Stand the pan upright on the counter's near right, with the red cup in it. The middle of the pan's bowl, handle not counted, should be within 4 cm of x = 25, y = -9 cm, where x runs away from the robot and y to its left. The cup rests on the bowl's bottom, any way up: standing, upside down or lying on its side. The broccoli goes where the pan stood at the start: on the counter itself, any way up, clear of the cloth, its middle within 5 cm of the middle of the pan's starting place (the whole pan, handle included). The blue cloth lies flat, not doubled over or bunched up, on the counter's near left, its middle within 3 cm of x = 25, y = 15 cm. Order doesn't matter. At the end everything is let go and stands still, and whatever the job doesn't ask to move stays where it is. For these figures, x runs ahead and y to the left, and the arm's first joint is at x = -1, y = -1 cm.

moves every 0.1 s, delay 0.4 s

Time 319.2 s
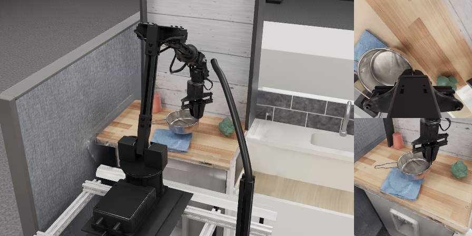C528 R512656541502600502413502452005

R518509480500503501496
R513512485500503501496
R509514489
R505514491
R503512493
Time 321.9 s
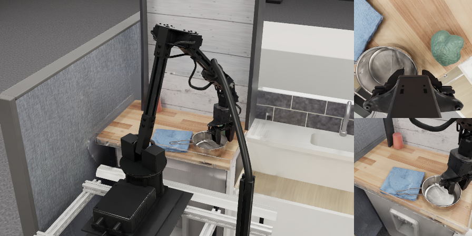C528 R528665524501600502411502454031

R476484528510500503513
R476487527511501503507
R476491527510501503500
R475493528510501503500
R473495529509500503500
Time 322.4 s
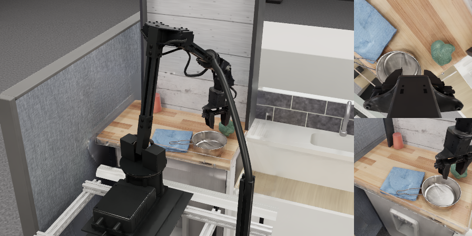C528 R522654529497600505411500454040

R482496519506499502500
R482497520506500502500
R478496526508501503500
R473496529509500503500
R481498519506500502500
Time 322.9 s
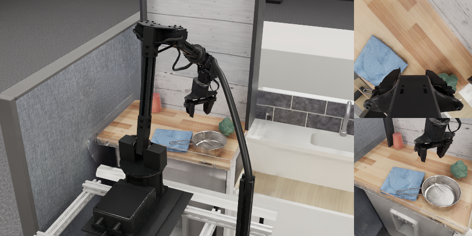C528 R510651541491597521410501457043

R481499519505500502500
R477498526508501503500
R471498529509500504500
R480498519505499503500
R482499518506499503500
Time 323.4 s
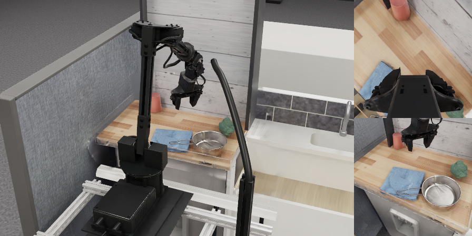C528 R501650552487594533409502458043

R480499520508501504500
R480500519507500503500
R483499516506499502500
R487499513505500502500
R489500510503499501500
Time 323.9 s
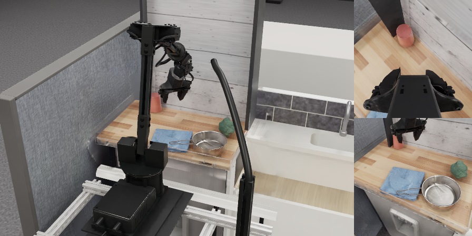C528 R491650563482588545407501462043

R490500509
R492500508
R493500508
R493500507501500500500
R493500507
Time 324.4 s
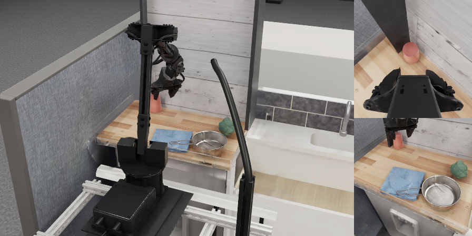C528 R485650569479583551407500463043

R494500505
R496500504
R498499503
R498499502
R498498502
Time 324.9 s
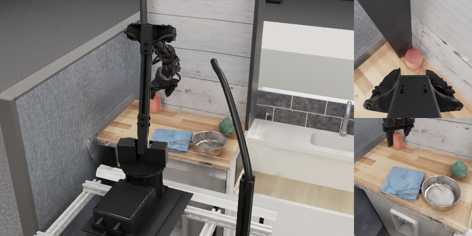C528 R482651571479583552408501462043

R498498502
R498498502
R498499502
hold
hold
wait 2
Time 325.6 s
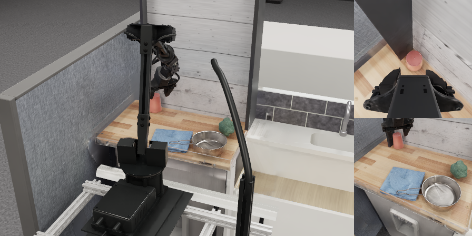C528 R481651572479583552408501462043

R497507504
R495515508
R494517509
R494515508
R495511508
R495509508
R497505505501499500460
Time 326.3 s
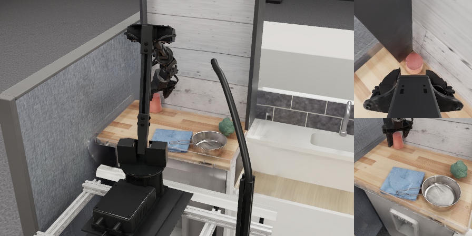C528 R480654574479583552407501462043

R499501502501499500460
R500499500500500500466
R500500500500500500466
R500500500501499500466
R502488495
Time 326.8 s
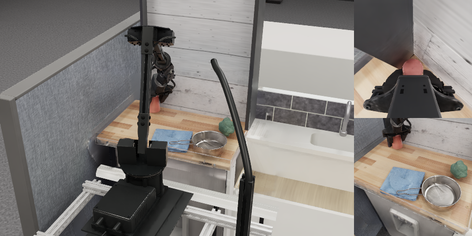C528 R478659578479583552407500463035

R505477490
R506470488
R508467487
R506480491
R503492496
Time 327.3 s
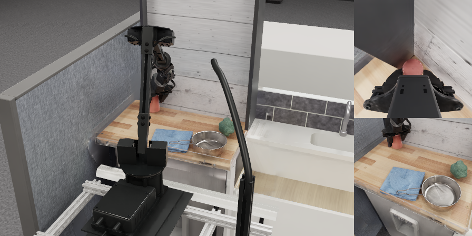C528 R478657577478582553408500461035

R502499496
R501499497
R501499497
R501499497
R501498498
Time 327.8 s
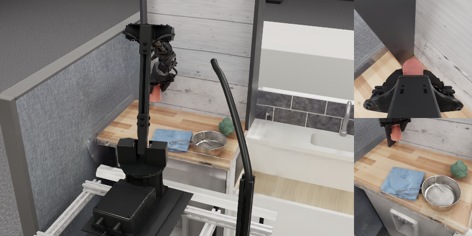C528 R480648574478581554408501461035

hold
hold
hold
hold
R501497499
R502494498
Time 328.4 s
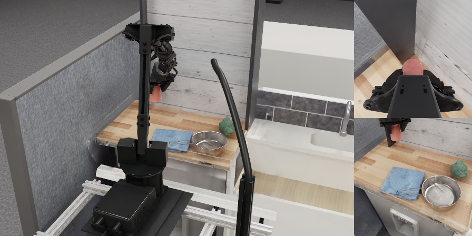C528 R480648574478582553408501461035

R510491487500503500490
R518489476500505500490
R514492483500504500490
R514495483501505500490
R517499475500506500490
R521497471501508500490
R516496483502506500490
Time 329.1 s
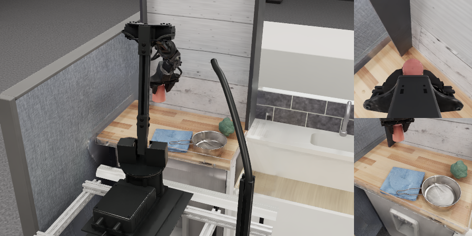C528 R484644568480582554406500465035

R515497483502505499490
R518498477501506500490
R522498472501508500490
R516498482502506500490
R515498481501506500490
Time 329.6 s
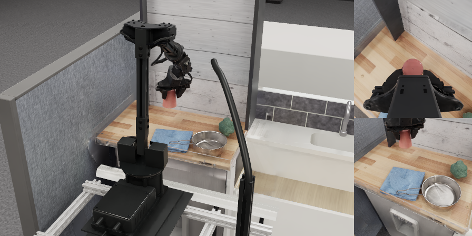C528 R492644556485583554403500474035

R519499476501506500490
R523498472502507500490
R515499481501506500490
R515499481500506500490
R518499475501506500490
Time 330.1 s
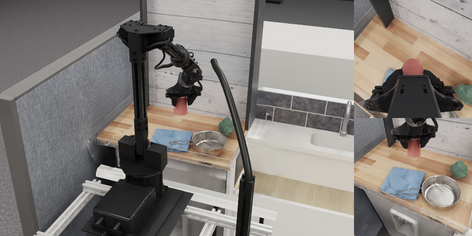C528 R501644544491583555401500484035

R523500470501508500490
R514499482501506500490
R513505483501507500490
R516509478501508500490
R515508481500508500490
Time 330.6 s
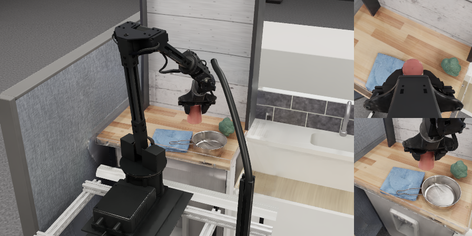C528 R510644532497583556400501493035

R511512488501504500490
R508517492
R507519491
R505517493
R504510496
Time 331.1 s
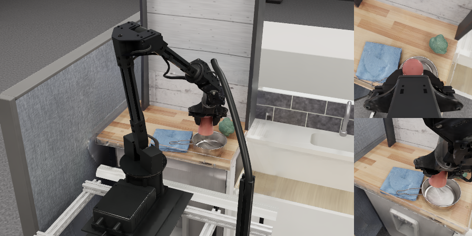C528 R517647522502582557400501503035

R502509499
R501511500
R501511499
R501510499
R501510500
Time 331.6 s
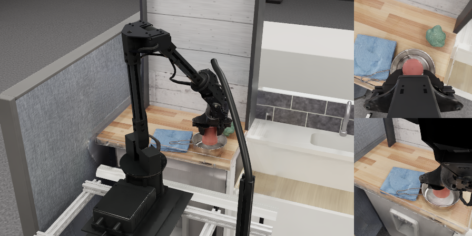C528 R519652519503581558400501504035

R500510500
R500509499
R500506499499501501522
R501504500499501501522
R501502500499501500518
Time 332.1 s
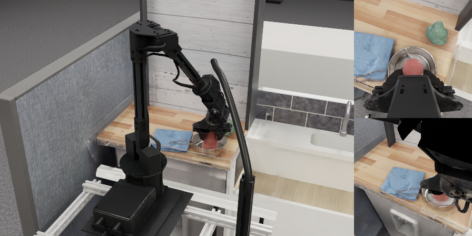C528 R520656519503581558400501504035

R501502500
R502502501
R501502501
hold
hold
